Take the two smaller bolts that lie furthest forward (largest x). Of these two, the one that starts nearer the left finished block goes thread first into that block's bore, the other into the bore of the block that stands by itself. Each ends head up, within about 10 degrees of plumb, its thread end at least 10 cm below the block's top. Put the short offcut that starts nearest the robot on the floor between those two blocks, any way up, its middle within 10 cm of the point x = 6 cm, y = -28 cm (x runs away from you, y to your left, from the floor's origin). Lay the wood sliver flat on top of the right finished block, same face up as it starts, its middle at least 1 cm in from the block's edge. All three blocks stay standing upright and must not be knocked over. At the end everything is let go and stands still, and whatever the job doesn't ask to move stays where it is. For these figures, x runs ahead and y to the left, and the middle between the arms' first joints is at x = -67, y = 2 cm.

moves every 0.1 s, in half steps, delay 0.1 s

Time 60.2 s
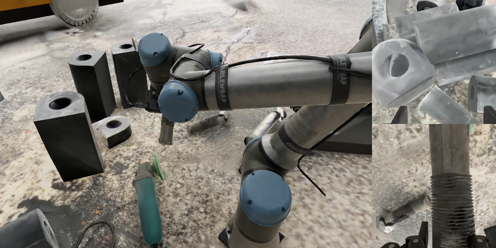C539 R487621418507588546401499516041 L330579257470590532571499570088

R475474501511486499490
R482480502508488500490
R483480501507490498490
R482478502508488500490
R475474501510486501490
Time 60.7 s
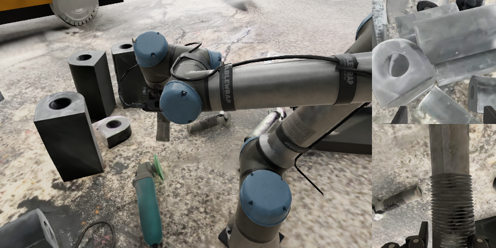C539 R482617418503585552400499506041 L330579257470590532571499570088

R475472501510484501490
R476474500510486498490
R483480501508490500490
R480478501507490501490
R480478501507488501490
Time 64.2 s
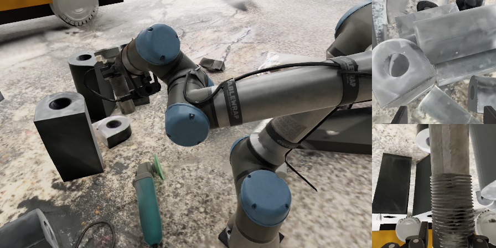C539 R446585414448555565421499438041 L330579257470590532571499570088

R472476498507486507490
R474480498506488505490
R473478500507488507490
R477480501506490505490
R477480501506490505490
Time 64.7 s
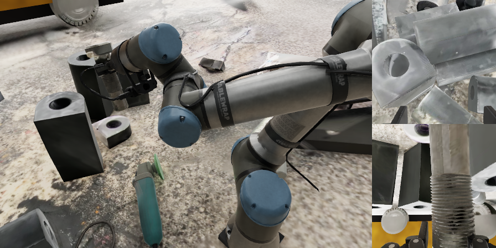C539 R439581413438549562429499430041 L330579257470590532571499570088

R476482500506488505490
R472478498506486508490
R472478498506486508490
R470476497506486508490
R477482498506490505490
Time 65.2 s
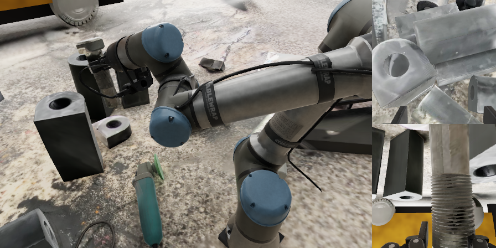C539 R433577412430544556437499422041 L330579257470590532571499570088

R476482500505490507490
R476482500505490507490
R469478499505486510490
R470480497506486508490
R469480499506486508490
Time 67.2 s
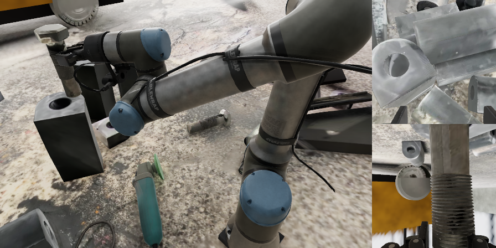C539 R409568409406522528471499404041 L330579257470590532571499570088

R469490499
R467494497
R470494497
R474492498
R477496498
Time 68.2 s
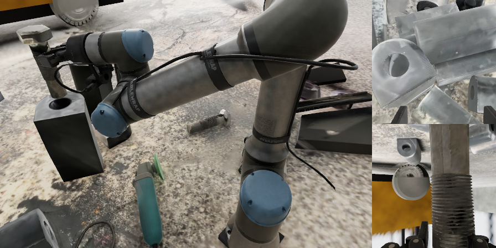C539 R398568408406521527472499404041 L330579257470590532571499570088

R487498499
R493496502
R494498500
R497500500
R497502500
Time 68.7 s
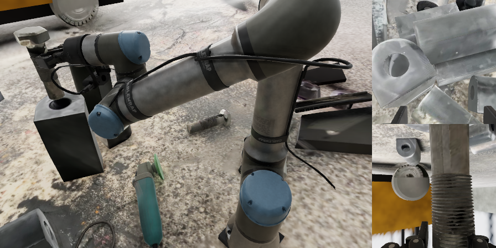C539 R396569408406521527472499404041 L330579257470590532571499570088

R497502500
R497504500
R497504500
hold
R497502500
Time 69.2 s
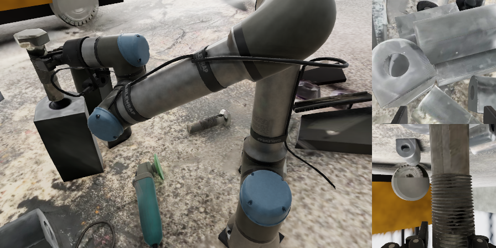C539 R396570407406521527472499404041 L330579257470590532571499570088

hold
R497502500
R499502501
R499504501
R500502500
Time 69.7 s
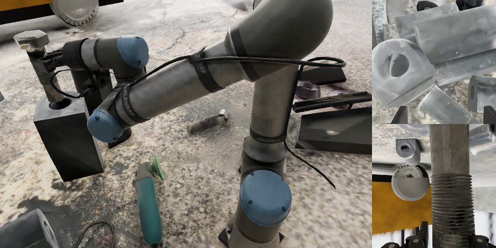C539 R395571407406521527472499404041 L330579257470590532571499570088

R499502499
R497502500
hold
hold
R500496500
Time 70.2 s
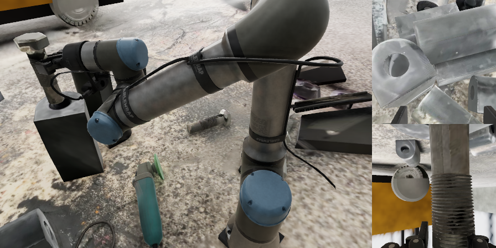C539 R395573407406521527472499404041 L330579257470590532571499570088

R500496500
R501496501
hold
hold
R501504499
R501512499
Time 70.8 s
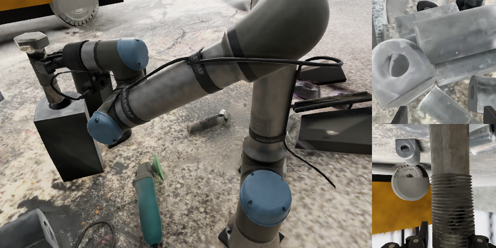C539 R395572407406521527472499404041 L330579257470590532571499570088

R501514499
R500512497
R500510497
R499512499
R500512500
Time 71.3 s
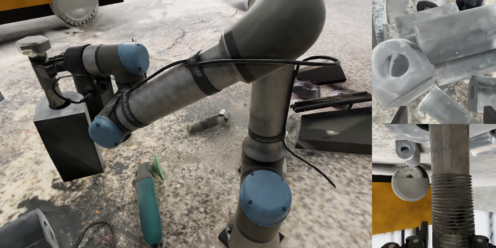C539 R395575407406521528472499404041 L330579257470590532571499570088

R500510500
R500510500
R500506500
R500506500
R500506500
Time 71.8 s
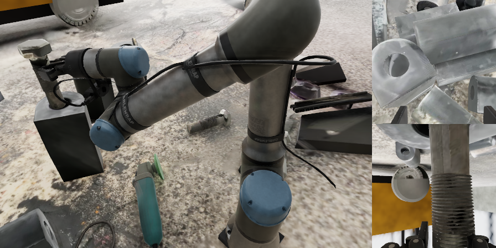C539 R395577407406521528472499404041 L330579257470590532571499570088

R500506500
R500506500
R500506500
R500506500
R500506500
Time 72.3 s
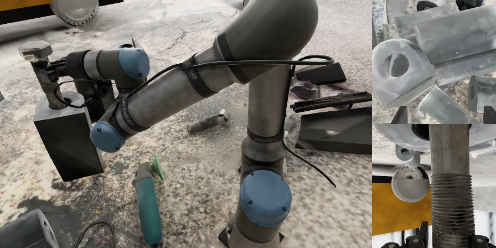C539 R395578407406521528472499404041 L330579257470590532571499570088

R500506500
R500506500
R500506500
R500506500
R500508500
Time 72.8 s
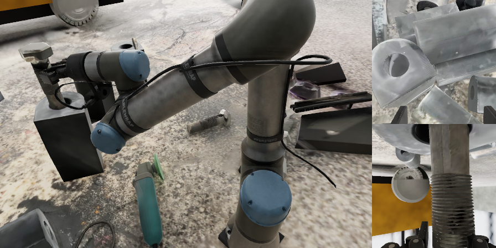C539 R395579407406520528472499404041 L330579257470590532571499570088

R500504500
hold
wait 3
R500512500
R500524500
R500534500
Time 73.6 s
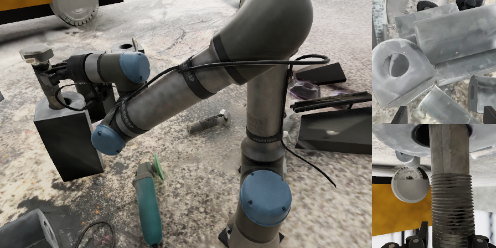C539 R395581407406520527472499404041 L330579257470590532571499570088

R500534500
R500526500
R500526500
R500526500
R500534500
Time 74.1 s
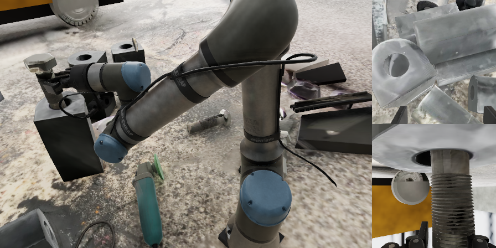C539 R395588407406520527472499404041 L330579257470590532571499570088

R500534500
R500526500
R500518500
R500512500
R500510500500500500514
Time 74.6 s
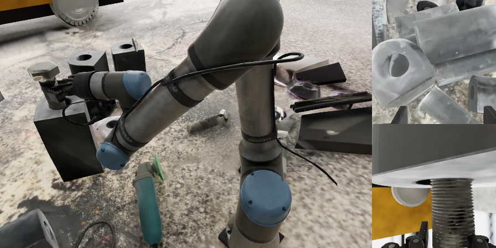C539 R395593407406520527472499404041 L330579257470590532571499570088

R500504500
hold
R500506500500500497496
R500500500500500500486
R500500500500500500486
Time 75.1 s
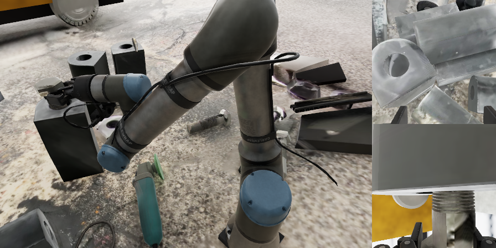C539 R395595407406521527472499404048 L330579257470590532571499570088

R500506500
R500498500
R500500500
R500502500
R500504500
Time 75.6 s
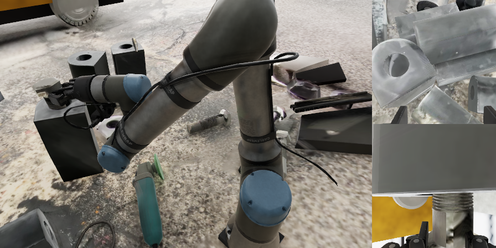C539 R395596407406521527472499404040 L330579257470590532571499570088

R500506500
R500506500
hold
R500504500
R500504500
R500508500
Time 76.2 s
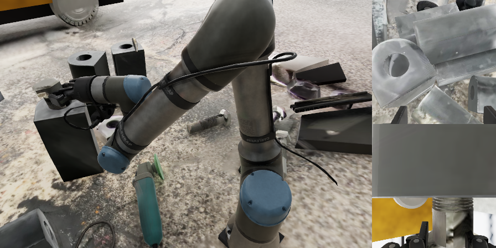C539 R395597407406521527472499404040 L330579257470590532571499570088

R500512500
R500516500
R501516499
R501512499500500500540
R501506499500500500540
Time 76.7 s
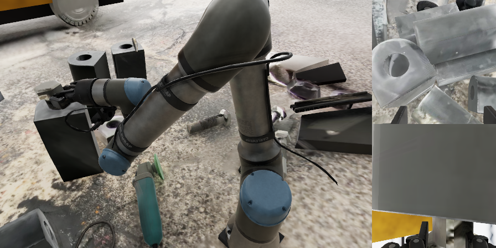C539 R395599407406521527472499404040 L330579257470590532571499570088

R500500500501500501540
R500500500500500500534
R499500501500500500522
R500500500500500500508
R500500500
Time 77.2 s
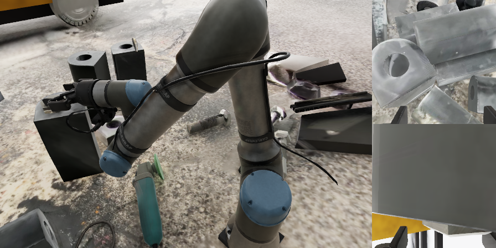C539 R395599407406520527472499404087 L330579257470590532571499570088

hold
R500506500
R500508500
R511506497
R522502493
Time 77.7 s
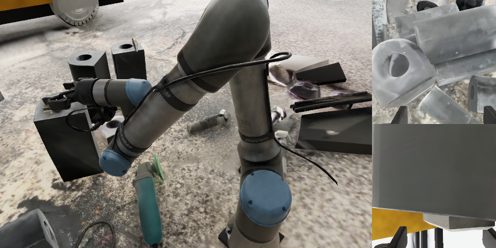C539 R395598407406520528472499404087 L330579257470590532571499570088

R528498490
R527496492
R524496492
R520496493
R515490495500500497476
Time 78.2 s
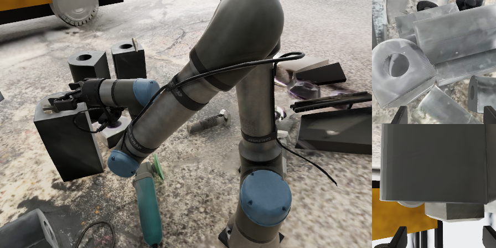C539 R401597405406520528472499404087 L330579257470590532571499570088

R514482497500500497477
R515474495500500497477
R515474495500500500493
R515474495
R515474495
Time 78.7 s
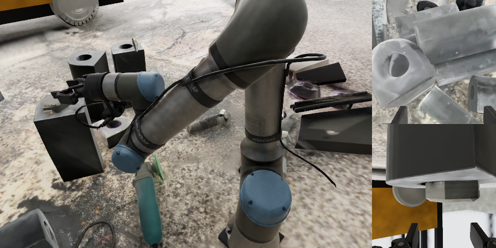C539 R404592404406521528472499404063 L330579257470590532571499570088

R511484497
R506496497
R500504500
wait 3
R503506506497502497500
R516514520488506495500
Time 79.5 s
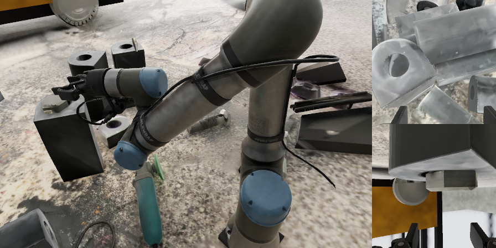C539 R406590404406521528472499404063 L330579257470590532571499570088

R537526545477514490500
R562542565465522487500
R584554580455530484500
R606564586448538483500
R626570588443544483500
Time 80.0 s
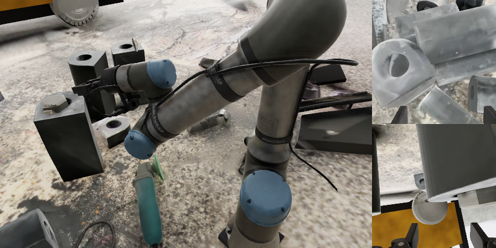C539 R418598416414537535456480412063 L330579257470590532571499570088

R640576582441550484500
R652578571443554486500
R654576557444556487500
R653570543449554488500
R640564528454550491500
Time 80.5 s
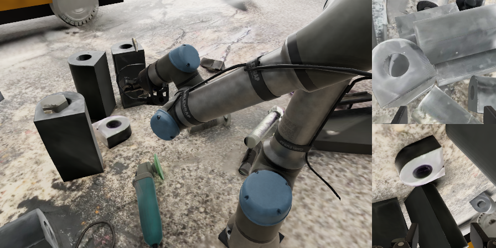C539 R454617434439567542422454458063 L330579257470590532571499570088

R622554514461544492500
R594542507471536496500
R560524503481522497500
R525510499493510499500
R506502500
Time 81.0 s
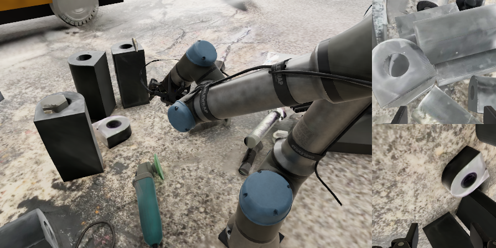C539 R473625436452578540413452489063 L330579257470590532571499570088

hold
hold
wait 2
R509508511496506499500
R536530538480524495500
R576560574460550490500
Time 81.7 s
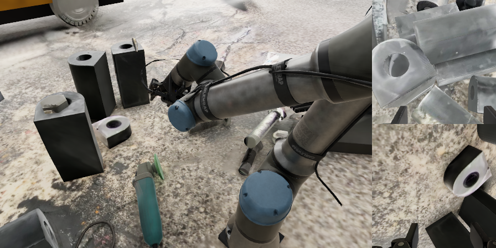C539 R474626437453579540412452492063 L330579257470590532571499570088

R621586602443574488500
R658602609434592489500
R686608599429604489500
R696604576430606490500
R688592550437598491500
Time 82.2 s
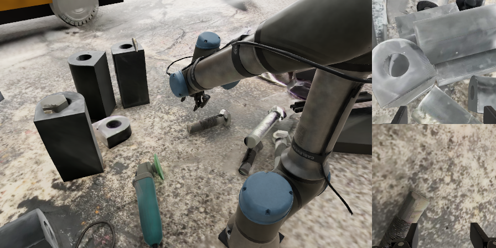C539 R511649461484598515435478573063 L330579257470590532571499570088

R654572527452580494500
R602546512469552496500
R545520504486524498500
R511504499494506500500
hold
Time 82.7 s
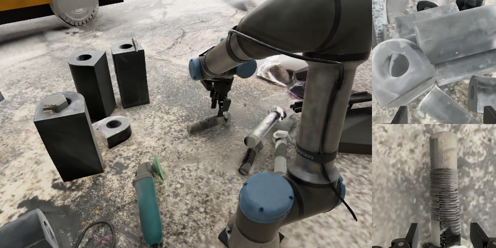C539 R532659464489599496467500594063 L330579257470590532571499570088

hold
hold
hold
R499514501
R499524501500498500500
R499532501
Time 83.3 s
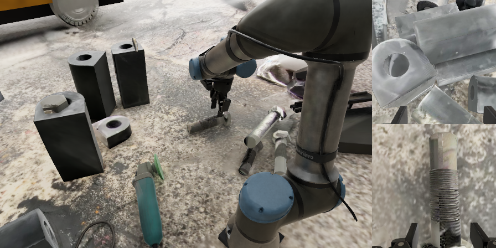C539 R532661465488599496467500594063 L330579257470590532571499570088

R499526499
R497526500
R496524499
R496524499
R497520497
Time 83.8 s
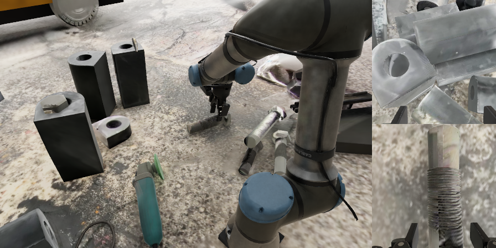C539 R532666465488599496466500594063 L330579257470590532571499570088

R499518499
R499516499
R499516499
R497514497
R497514497
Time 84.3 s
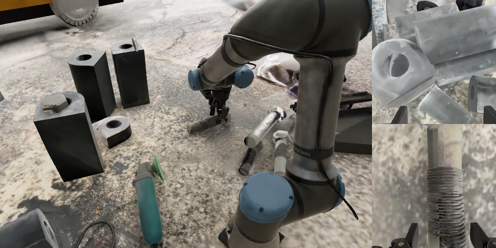C539 R531670464488599496466500594063 L330579257470590532571499570088

R499512499
R499510499
R499508499
R499508499
R499508499
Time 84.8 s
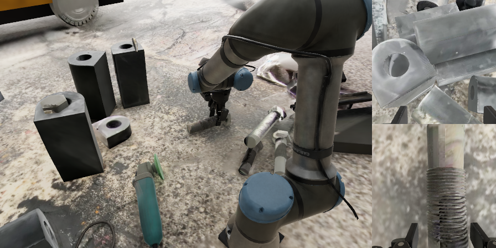C539 R531672464488599496466500594063 L330579257470590532571499570088

R499506499
R499506499
R499506499
R499508499
R499506499
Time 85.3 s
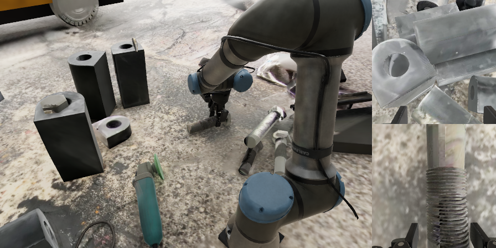C539 R531673464488599496466500594063 L330579257470590532571499570088

R499506499
R499506499
R499506499
R499506499
R499504499
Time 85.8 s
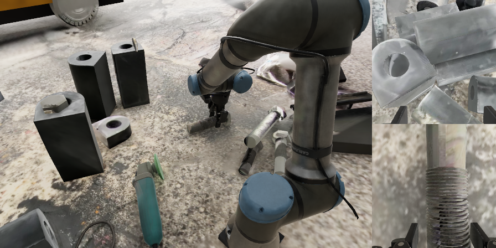C539 R531674464488599496466500594063 L330579257470590532571499570088

R499506499
R499504499
R499504499
R499504499
R499504499500500500460
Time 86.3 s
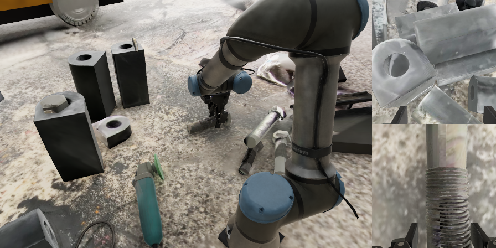C539 R531675464488599496466500594063 L330579257470590532571499570088

R499502499500500500460
R500500500500500500460
R500500500500500500460
R500500500500500500460
R500500500500500500460
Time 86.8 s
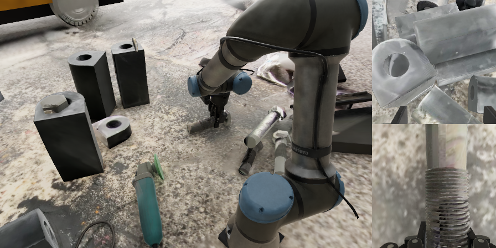C539 R531675464488599496466500594042 L330579257470590532571499570088

R500500500500500500460
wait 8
R500498500
hold
R500496500
R500496500
R500494500
R499494501
R499492501
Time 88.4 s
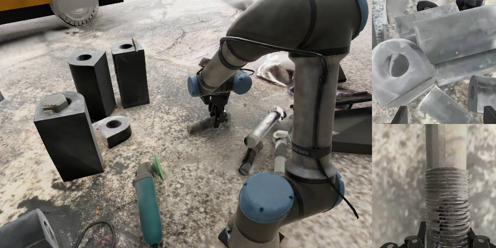C539 R531675464489599496466500594042 L330579257470590532571499570088

R499492504
R499490504
R499490504
R497488506
R497486506
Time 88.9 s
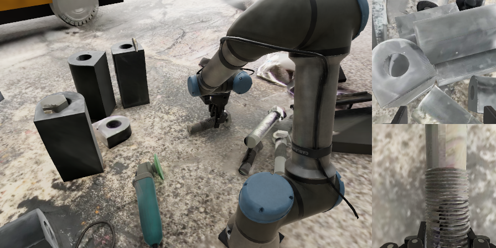C539 R531675463489599495466501594042 L330579257470590532571499570088

R497486506
R498486509
R498486509
R498484509
R497480506
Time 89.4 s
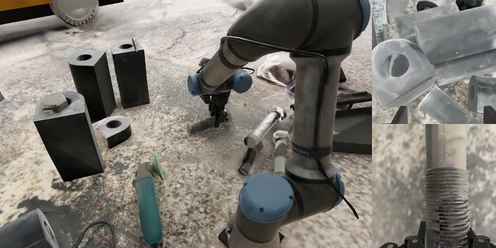C539 R531674463489599495466501594042 L330579257470590532571499570088

R496478507
R498472509
R498470509
R498476509
R497486506
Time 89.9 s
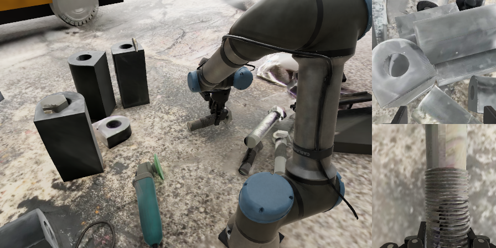C539 R531670463489599495466501594042 L330579257470590532571499570088

R496490507
R497492506
R499492507
R499492507
R497492506
R497492506
R499494504
R499496504
hold
